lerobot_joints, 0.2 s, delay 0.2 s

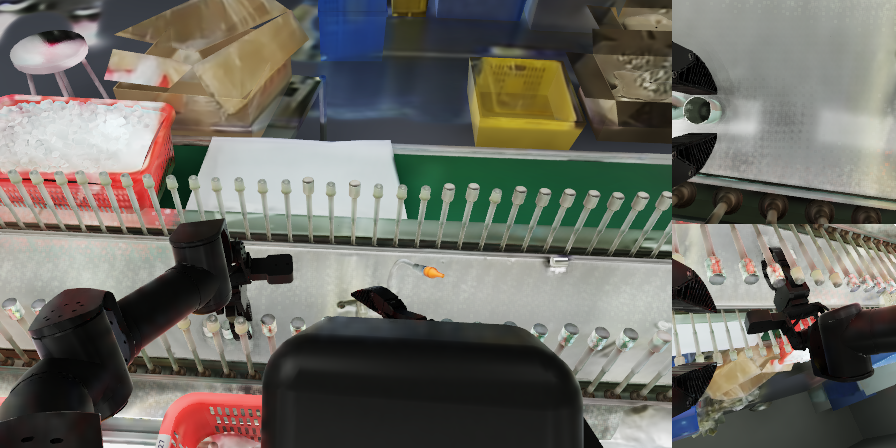R joints 2 -35 45 -144 57 33 34, 382 22 391, 71 60 -36, 50 -9 86, 44. L joints -54 28 -72 -54 -9 28 -61, 523 251 93, 1 -9 -100, -99 -14 0, 35. Camera -48 37 1063, 67 3 -75, 5 -100 0
{"right_j1.pos": 2.4, "right_j2.pos": -35.4, "right_j3.pos": 45.4, "right_j4.pos": -143.8, "right_j5.pos": 57.4, "right_j6.pos": 33.0, "right_j7.pos": 33.8, "right_grip.pos": 42, "left_j1.pos": -54.2, "left_j2.pos": 28.2, "left_j3.pos": -72.2, "left_j4.pos": -53.7, "left_j5.pos": -8.5, "left_j6.pos": 28.2, "left_j7.pos": -60.7, "left_grip.pos": 33}

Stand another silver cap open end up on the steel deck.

{"right_j1.pos": -1.9, "right_j2.pos": -40.3, "right_j3.pos": 49.4, "right_j4.pos": -142.2, "right_j5.pos": 67.6, "right_j6.pos": 27.2, "right_j7.pos": 35.6, "right_grip.pos": 42, "left_j1.pos": -52.1, "left_j2.pos": 38.1, "left_j3.pos": -66.0, "left_j4.pos": -74.6, "left_j5.pos": -5.6, "left_j6.pos": 40.2, "left_j7.pos": -59.4, "left_grip.pos": 34}
